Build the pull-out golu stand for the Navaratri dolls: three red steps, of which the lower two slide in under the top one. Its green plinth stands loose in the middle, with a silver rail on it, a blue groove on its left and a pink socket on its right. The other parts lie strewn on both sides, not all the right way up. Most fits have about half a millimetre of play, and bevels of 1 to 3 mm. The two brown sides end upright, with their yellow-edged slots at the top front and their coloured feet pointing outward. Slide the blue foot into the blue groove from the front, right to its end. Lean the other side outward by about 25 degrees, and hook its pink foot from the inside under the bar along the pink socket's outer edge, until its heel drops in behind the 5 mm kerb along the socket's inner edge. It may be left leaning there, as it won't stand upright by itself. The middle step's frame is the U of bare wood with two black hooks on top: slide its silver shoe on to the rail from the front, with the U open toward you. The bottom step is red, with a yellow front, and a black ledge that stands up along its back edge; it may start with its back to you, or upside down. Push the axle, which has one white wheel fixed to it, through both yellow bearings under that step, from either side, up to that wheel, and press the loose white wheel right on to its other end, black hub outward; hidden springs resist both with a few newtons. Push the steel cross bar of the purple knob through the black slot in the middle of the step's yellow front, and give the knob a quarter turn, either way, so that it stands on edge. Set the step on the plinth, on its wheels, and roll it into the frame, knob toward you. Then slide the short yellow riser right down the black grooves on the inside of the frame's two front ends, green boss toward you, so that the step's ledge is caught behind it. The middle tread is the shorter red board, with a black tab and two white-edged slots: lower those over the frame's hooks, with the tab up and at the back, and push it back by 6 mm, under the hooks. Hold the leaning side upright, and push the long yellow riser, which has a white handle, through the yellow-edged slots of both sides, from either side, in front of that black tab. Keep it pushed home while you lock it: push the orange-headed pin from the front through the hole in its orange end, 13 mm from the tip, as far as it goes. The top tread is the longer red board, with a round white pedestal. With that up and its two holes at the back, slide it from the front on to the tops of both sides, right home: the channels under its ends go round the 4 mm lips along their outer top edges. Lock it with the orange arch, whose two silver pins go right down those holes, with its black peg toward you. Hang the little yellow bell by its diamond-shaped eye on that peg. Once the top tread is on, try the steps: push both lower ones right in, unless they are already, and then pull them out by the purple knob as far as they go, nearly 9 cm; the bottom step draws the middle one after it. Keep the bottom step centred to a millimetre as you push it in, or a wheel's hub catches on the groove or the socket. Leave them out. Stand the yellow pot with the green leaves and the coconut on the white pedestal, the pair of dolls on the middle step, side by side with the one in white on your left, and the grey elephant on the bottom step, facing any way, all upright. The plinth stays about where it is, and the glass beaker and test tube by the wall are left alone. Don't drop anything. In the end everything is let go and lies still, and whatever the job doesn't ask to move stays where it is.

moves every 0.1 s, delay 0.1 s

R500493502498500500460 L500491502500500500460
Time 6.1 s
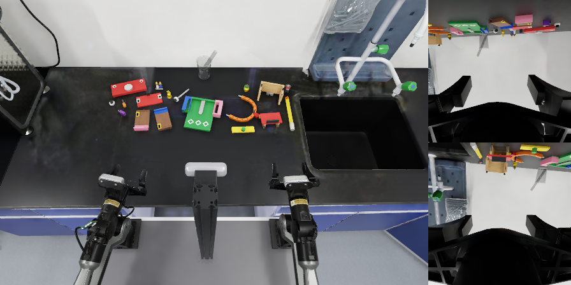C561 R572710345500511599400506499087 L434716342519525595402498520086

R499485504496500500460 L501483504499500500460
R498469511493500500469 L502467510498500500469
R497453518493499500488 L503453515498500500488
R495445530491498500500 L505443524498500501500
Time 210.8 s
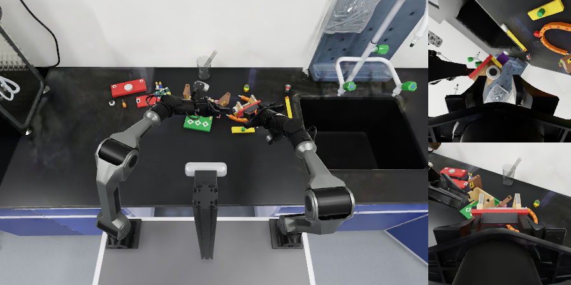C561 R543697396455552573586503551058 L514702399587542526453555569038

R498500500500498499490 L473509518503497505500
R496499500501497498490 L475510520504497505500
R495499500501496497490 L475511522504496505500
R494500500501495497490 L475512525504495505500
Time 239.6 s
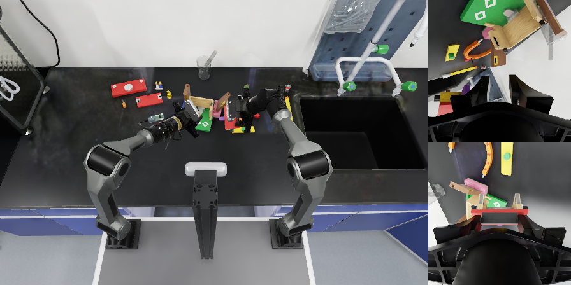C561 R530712396465587536503539408058 L493721405556548567448458574029

R505501502505490493490 L541493476505522496500
R505501502504492494490 L539494478504520495500
R505501502504494495490 L536494480503518495500
R505501502503495495490 L535493482503517494500
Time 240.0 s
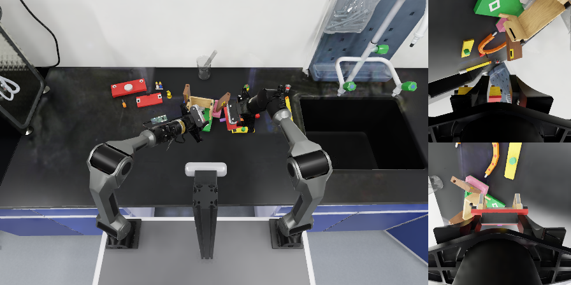C561 R531712397466587536517543411058 L499723401564548559459456580029

R505501502503496495490 L533492483502516494500
R504501502502497496490 L529490485502514494500
R504500502502498497490 L528490486502513494500
R504500502502498497490 L527491486502512494500
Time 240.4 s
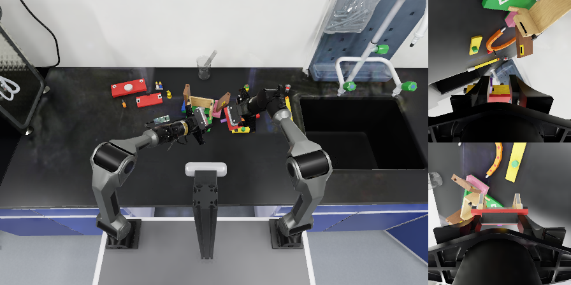C561 R532713397467587536523544413058 L503724399568549555464456582029

R504500502502498497490 L528492487502512494500
R504500502502498497490 L528492487502512494500
R504500502501499497490 L526490487502512494500
R504500502 L523489487502511494500
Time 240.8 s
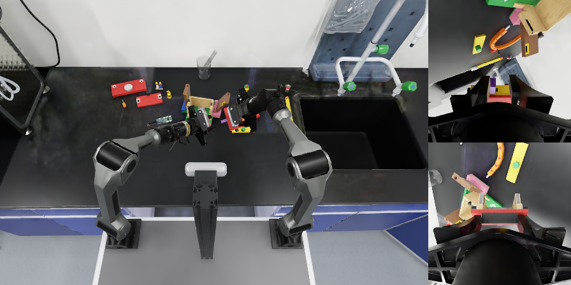C561 R532713397467587536526545414058 L505725399569549553467456584029

R503500502 L521488488502510494500
R503499501 L520488488502510494500
R502499501 L519487488502509494500
L519487488502509494500
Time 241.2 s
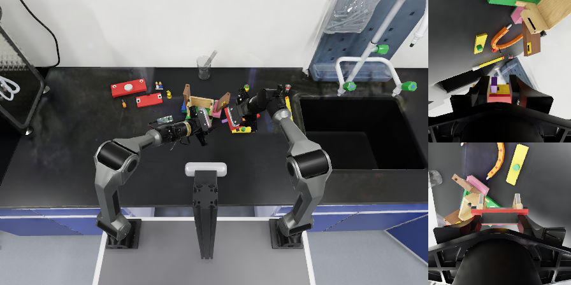C561 R533713398468588536527545415058 L506725398570548552468456584028

L517489490501508494500
L512491493501506495500
L507494495500504497500
L503497498
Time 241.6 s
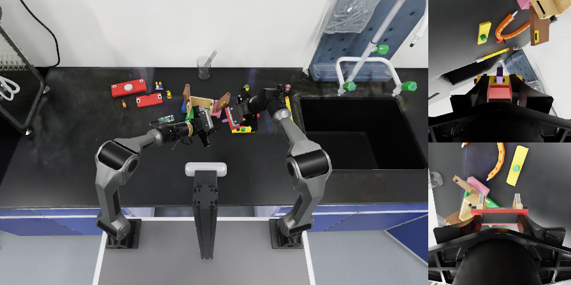C561 R533713398469588536526545414058 L510723396576544548472456586028

hold
hold
hold
hold
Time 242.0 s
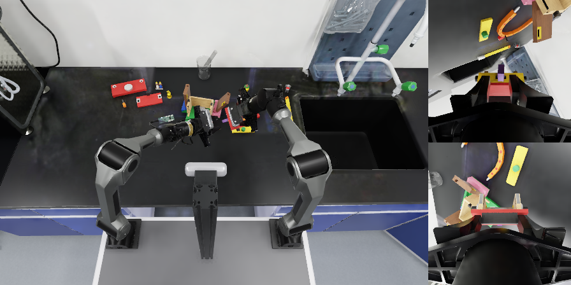C561 R533713398469588536526545414058 L511722396577544547472457586028

L502503505500498500500
L505506510
L509507511
L511507511
L508505508
